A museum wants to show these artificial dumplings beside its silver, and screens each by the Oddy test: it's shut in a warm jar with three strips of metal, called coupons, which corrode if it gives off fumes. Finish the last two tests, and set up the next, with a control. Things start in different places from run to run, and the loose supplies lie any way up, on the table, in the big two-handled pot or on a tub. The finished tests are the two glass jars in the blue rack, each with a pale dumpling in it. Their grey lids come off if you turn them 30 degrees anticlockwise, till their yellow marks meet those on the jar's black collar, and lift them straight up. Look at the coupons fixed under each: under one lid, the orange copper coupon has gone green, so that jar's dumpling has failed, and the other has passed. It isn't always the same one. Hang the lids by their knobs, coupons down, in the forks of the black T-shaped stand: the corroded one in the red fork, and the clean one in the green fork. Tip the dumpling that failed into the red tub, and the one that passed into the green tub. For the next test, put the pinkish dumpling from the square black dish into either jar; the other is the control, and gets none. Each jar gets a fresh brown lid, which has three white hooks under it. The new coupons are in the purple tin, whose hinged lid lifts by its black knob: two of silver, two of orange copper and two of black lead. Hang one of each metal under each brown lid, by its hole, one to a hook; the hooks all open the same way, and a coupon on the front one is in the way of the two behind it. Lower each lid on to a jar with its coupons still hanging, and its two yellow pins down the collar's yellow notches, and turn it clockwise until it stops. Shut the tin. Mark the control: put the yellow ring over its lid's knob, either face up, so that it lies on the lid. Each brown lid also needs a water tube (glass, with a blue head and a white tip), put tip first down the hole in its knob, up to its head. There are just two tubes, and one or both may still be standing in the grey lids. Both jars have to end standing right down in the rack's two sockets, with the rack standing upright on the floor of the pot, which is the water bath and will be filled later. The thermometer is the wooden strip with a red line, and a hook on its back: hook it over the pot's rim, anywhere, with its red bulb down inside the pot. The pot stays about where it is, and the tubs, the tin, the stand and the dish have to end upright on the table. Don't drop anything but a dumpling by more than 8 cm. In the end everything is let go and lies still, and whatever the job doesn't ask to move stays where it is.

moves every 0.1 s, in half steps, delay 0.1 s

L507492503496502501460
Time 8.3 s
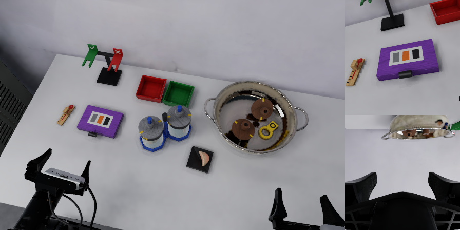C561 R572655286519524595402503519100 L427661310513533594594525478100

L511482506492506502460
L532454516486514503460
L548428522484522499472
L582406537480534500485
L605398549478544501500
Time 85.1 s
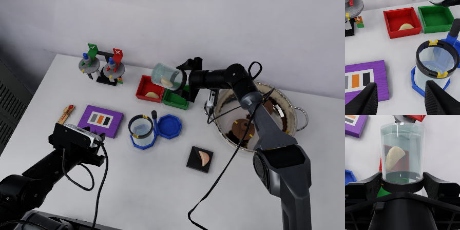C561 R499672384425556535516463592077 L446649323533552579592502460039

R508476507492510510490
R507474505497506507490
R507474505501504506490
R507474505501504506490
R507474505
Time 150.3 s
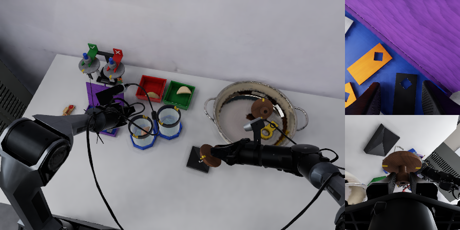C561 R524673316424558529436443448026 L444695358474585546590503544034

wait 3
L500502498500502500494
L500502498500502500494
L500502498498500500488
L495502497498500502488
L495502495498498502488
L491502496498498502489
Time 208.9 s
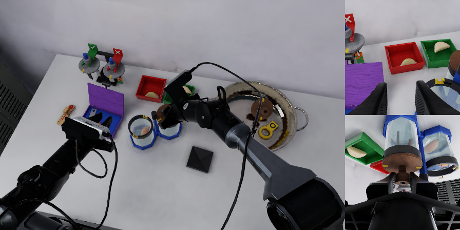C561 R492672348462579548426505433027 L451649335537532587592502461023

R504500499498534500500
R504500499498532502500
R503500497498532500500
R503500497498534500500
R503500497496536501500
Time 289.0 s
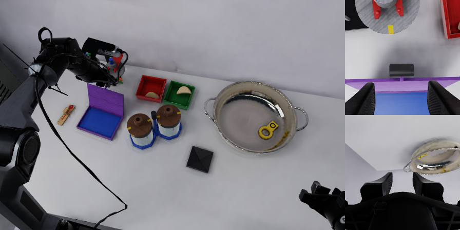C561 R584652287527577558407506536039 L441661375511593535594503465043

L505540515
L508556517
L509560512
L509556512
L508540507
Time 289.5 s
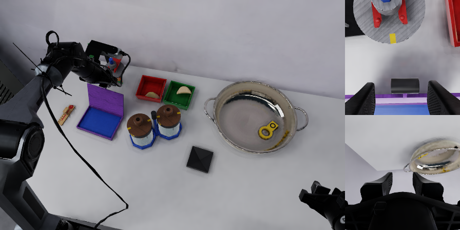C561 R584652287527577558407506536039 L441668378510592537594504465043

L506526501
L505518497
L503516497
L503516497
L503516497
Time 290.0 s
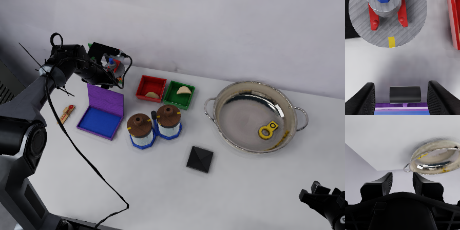C561 R584652287527577558407506536039 L442669379510592537594504465043

L503514497
L503508497
L502504498
hold
hold
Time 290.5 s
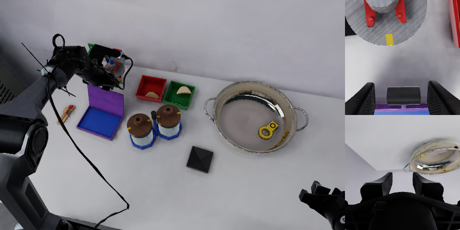C561 R584652287527577558407506536039 L442671378510593535594503465043

L502498500502500500495
L502498500502500500495
L502498500500500500492
L500496502500500500492
L500496502500500500492
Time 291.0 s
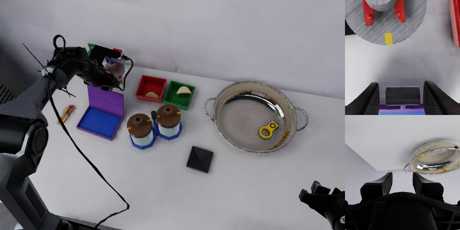C561 R584652287527577558407506536039 L442672378510593535594503465035

L500496502500500500492
L500496502500500500492
L500496500500500500492
L500498500500500500492
L500498500500500500495
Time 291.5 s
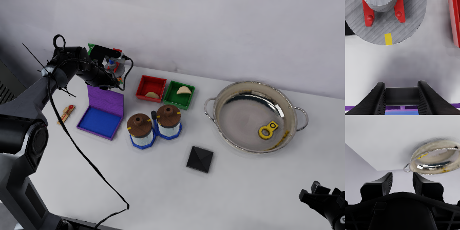C561 R584652287527577558407506536039 L442672378510593535594503465026

L500498500500500500495
L500498500502500500506
hold
L500498500
L500496500
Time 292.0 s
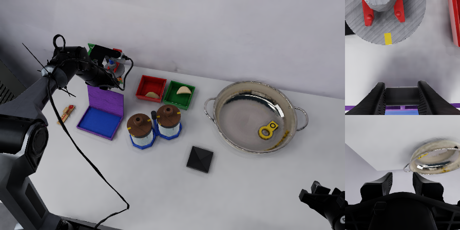C561 R584652287527577558407506536039 L442672378510593535594503465026

L492490483
L487484468
L478484443
L472486428
L469496421
L469506421
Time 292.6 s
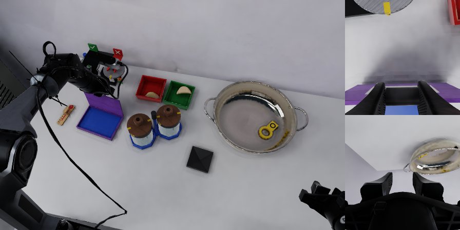C561 R584652287527577558407506536039 L438669367510593536593504464026

L469518423
L471528424
L472542428498500500500
L473550432
L477562440
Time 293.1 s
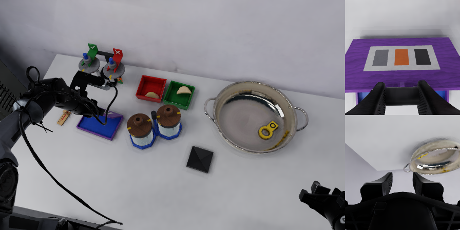C561 R584652287527577558407506536039 L433673353510593536593504465026

L478570445
L482578457
L487582466
L491572477
L493566485
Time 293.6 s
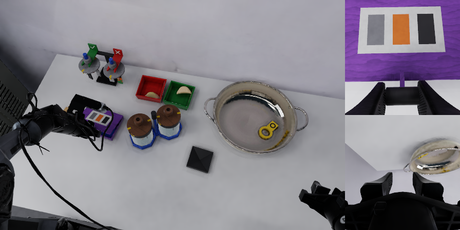C561 R584652287527577558407506536039 L429687343510593536594503465026

L496542493
L497524497
L499512496
L499508496
L499508496
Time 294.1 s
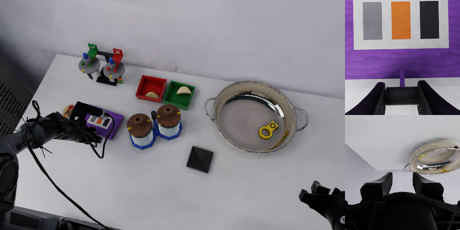C561 R584652287527577558407506536039 L428692342511592537593503465026

L497508497
L499508496
L499506496
L499504496
L499502496
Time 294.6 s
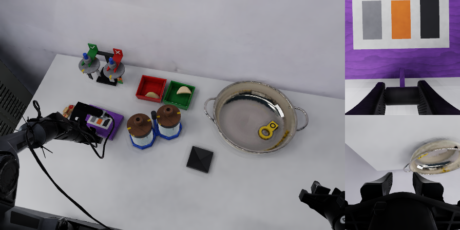C561 R584652287527577558407506536039 L428693342511593536593503464026

L499502496
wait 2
R495502515495498503516 L500502498498500500518
R492502530491494506516 L500502498498500500518
R485500561485496514509 L500500498498500500511
R479498582481498516500 L500500500
R468496615479512525500 L499482494
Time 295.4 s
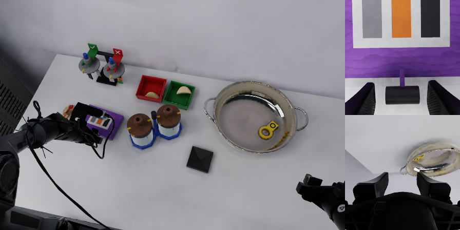C561 R582652292522581554406504533055 L428693342510593536594503465043

R465498639479526527500 L497464488
R461504652483546526500 L494446483
R462512654487560523500 L494434481
R465544641487574517500 L504432479513504501500
R470570627488582511500 L517434476523506501500
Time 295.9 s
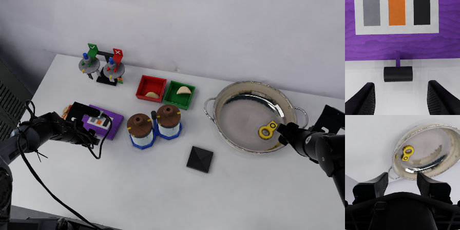C561 R574654321517591537417493555055 L428686338510593535593503464043

R478608605488586501500 L549432461539516500500
R485630589487588495500 L576430447551526499500
R496634568489578488500 L607422436567538488500
R508628554492568483500 L622416431577546477500
R520604535494550483500 L635414424574550462500
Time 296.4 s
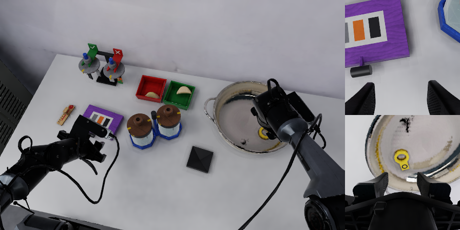C561 R571678342532594515459500591055 L441673327521579558586514450043

R526582525495538485500 L641412422567554449500
R521544514498522490500 L644412420548554440500
R513516505499512494500 L644410420533556437500
R509502502499504494500 L637414423518552443500
R507498503 L631418423510550451500
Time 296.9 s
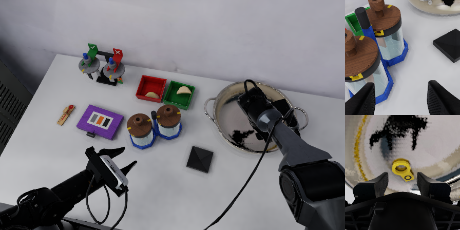C561 R574692345539592505478504597055 L470659310566540563565512425043

R506500501 L608436434503542465500
R506500501 L591446448500532473500
R504500499 L557458471500518482500
L532470487502510489500
L514478497503504493500
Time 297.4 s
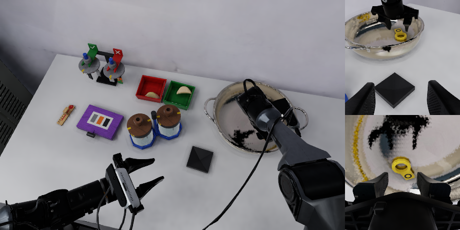C561 R575691346541591504478505598055 L488651299585526545546502411043

L510482500503502493500
L507484503
L507482503
L505486503
L504490501
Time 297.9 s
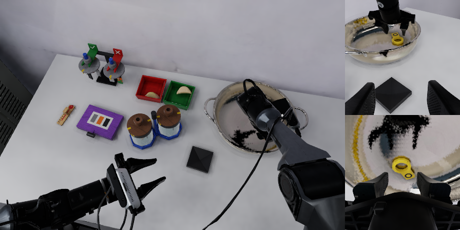C561 R575691345541591504479505598055 L489649299587524544545502411043

L502494502
hold
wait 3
R509514502
R515528503
R519540504
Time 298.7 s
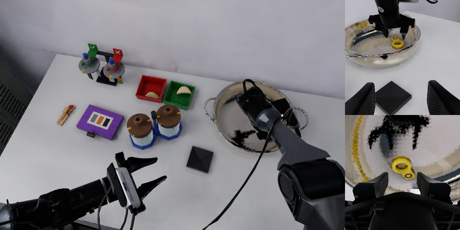C561 R576692346542591504479506598055 L490648299587522544545502411043

R523546503
R521542502
R518538500
R513530501
R510528500
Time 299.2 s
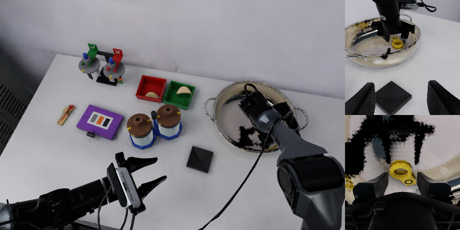C561 R579699347542591504479505598055 L490648299587522544545502411043

R508520498
R505514497
R503510495
R503508495
R503508495
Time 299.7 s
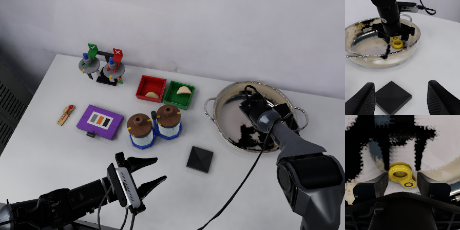C561 R580701347542591504479505598055 L490648299587522544545502411043

R502506498
hold
hold
hold
R500500500500502500494 L493496516502494500500
R500500500500502500494 L489490533503490497500
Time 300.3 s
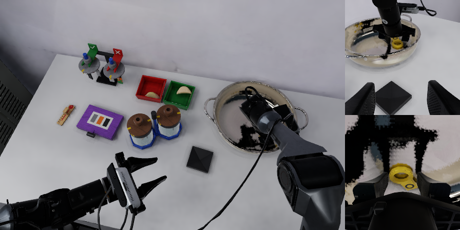C561 R580702347541591504479505598053 L490648300587522545545502411043

R500500500500500500488 L478480558507484494500
R500498500500500500488 L471474574511480494500
R500492500500500500488 L457474585511476494500
R500486500500500502488 L447476593511474496500
R500468500500500502494 L432484593507474496500
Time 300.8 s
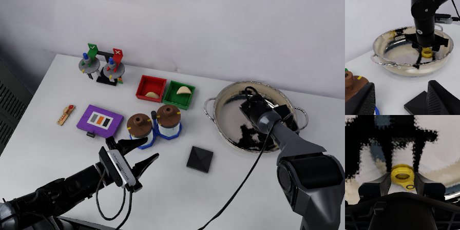C561 R580702346541591504479505598044 L483644314579516559559506419043

R498448498500498502494 L426492586504476499500
R488420501502488502494 L417504571497480503500
R477400505502480502504 L412514564491480504500
R454376506502460500500 L412526548485482505500
R436360506500444500500 L415532535481484506500
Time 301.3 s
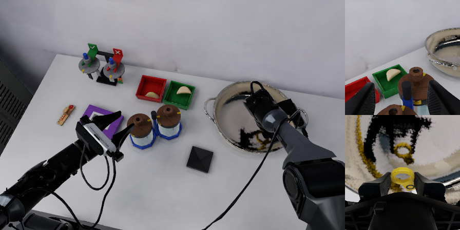C561 R579690346541591507470506595044 L463644332565517574574508433043

R410350507500424500500 L429532520480486504500
R397348508498410500500 L441530511482490502500
R381368507498402500500 L466520505488494501500
R369386508498398500500 L486510501492498500500
R358416506498398502500 L498504498
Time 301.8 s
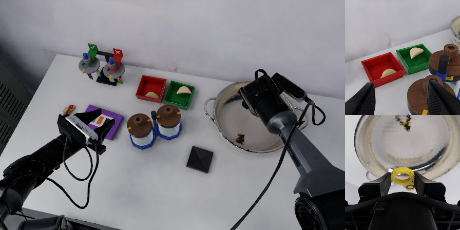C561 R561666347532591525426508567044 L452648335559525577579504438043

R350436506500398502500 L500504498
R344458507500396502500 L498504498
R337468511503396503500 L498504498
R329474513503396503500
R322482512503396503500
